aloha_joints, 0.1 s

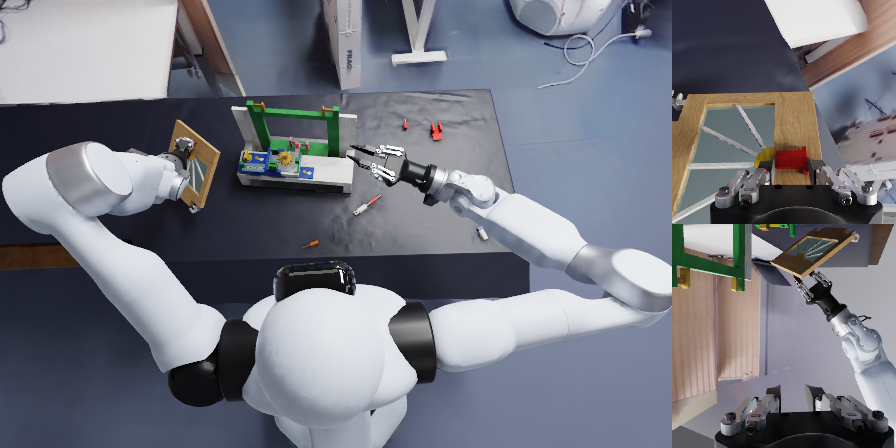R joints 30 8 -84 118 -99 -30 27, 431 -93 361, 40 91 13, -91 41 -5, 25. L joints 101 72 -18 -108 137 -3 15, 595 347 184, 71 1 -70, 63 -46 63, 34. Camera -28 -21 1167, 34 -2 -94, -9 -100 -1
[1.754, 1.256, -0.312, -1.885, 2.391, -0.055, 0.266, 0.38, 0.522, 0.131, -1.473, 2.056, -1.727, -0.516, 0.473, 0.28]

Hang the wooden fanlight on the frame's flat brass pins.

[1.684, 1.212, -0.355, -1.974, 2.301, -0.078, 0.251, 0.00, 0.421, 0.177, -1.540, 2.025, -1.657, -0.656, 0.518, 0.29]
